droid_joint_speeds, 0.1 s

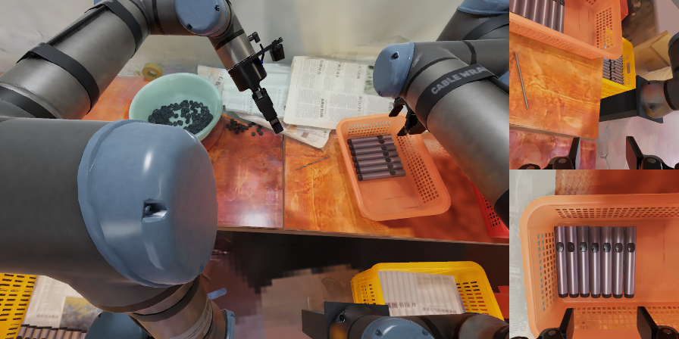R joints -85 -92 -105 -73 90 86, 499 -345 208, 0 0 -100, -99 -14 0, 60. L joints -91 -110 -84 -114 59 84, 461 -31 234, -52 -51 -68, -76 -7 64, 44. Camera 74 -2 750, 46 4 -89, 5 -100 -2

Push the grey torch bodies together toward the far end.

[0.00, 0.00, 0.00, 0.00, 0.00, 0.00, 0.31, 0.00, 0.00, 0.00, 0.00, 0.00, 0.00, 0.50]
